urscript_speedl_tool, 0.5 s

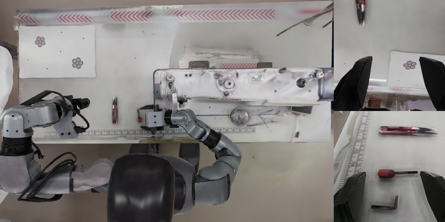R -109 743 -46, -89 45 -4, -3 1 100, 61. L -296 618 10, 0 99 17, -100 1 -7, 54. Camera 768, -3 100 -3, 100 3 0

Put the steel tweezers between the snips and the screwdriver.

speedl(in_tool([-0.001, -0.001, -0.001, 0.00, -0.01, 0.00]), a=5) # right
rq_move(62) # right
speedl(in_tool([0.000, 0.000, 0.000, 0.00, 0.00, 0.00]), a=5) # left
rq_move(85) # left
